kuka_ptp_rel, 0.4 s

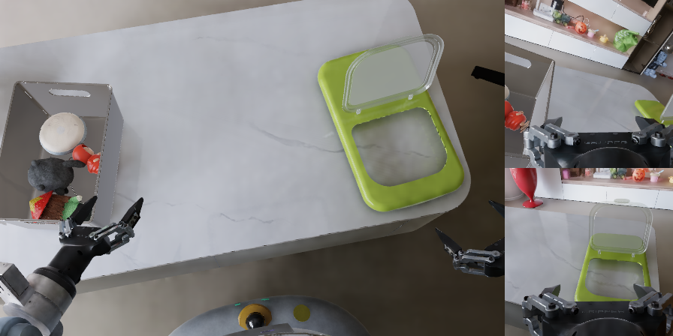R joints -128 79 85 134 31 -19 -45, 226 -368 235, 78 23 -58, 28 -96 -1, 104. L joints 95 -75 -50 -130 -37 41 26, 370 187 205, 76 -50 -41, -31 -84 45, 104. Camera 117 2 1016, 31 -6 -95, -19 -98 0

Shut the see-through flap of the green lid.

R: PTP_REL {A1 -5.84, A2 0.21, A3 2.73, A4 -1.20, A5 4.33, A6 4.85, A7 -0.71}
L: PTP_REL {A1 -16.33, A2 11.91, A3 19.85, A4 6.79, A5 -28.55, A6 -0.10, A7 -22.74}
